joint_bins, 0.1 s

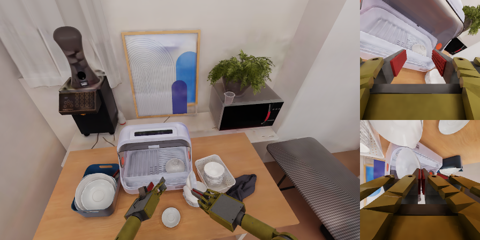R joints -122 97 -129 120 5 -35 -33, 403 -65 185, 63 67 -40, -73 68 -2, 2. L joints -66 -94 151 -100 76 51 -101, 448 99 181, 87 -21 -45, 8 -84 53, 54. Torso joints 364. Base. Camera 58 0 887, 76 0 -65, 0 -100 0

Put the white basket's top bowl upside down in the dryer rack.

122 128 126 120 140 149 127 0 134 126 123 121 121 119 123 167 128 128 128 128
